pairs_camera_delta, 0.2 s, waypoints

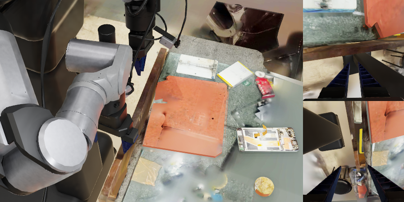R -103 108 946, 0 62 78, 92 32 -25, 80. L -33 -96 1207, 5 82 57, -32 55 -77, 26. Camera 869, 0 -62 -78

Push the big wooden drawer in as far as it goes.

R: position x=+0 y=+0 z=+0 rotation rx=+0.1 ry=+0.0 rz=+0.0 grip=-1 | L: position x=-5 y=-21 z=-23 rotation rx=+0.1 ry=-0.1 rz=+0.0 grip=+36
